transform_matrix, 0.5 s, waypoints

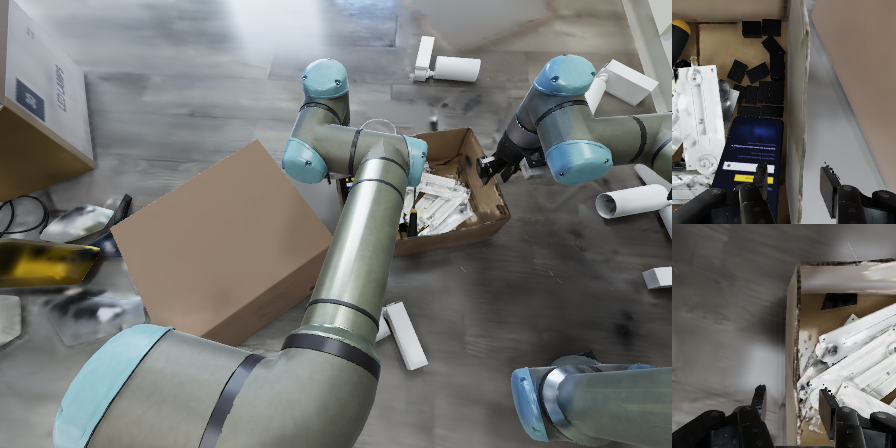R 501 -311 146, 0 0 -100, 15 99 0, 46. L 631 51 160, 0 0 -100, 15 99 0, 46. Camera 215 137 862, 39 -5 -92, -31 -95 -8
right matrix: -0.989 0.150 -0.004 0.501 0.150 0.989 0.002 -0.311 0.005 0.001 -1.000 0.146; gripper: 0.046
left matrix: -0.989 0.151 0.001 0.631 0.151 0.989 -0.001 0.051 -0.001 -0.001 -1.000 0.160; gripper: 0.046

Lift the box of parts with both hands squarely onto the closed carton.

right matrix: -0.989 0.149 -0.008 0.501 0.149 0.989 0.002 -0.311 0.008 0.001 -1.000 0.111
left matrix: -0.989 0.150 0.000 0.630 0.150 0.989 -0.001 0.051 -0.001 -0.001 -1.000 0.115
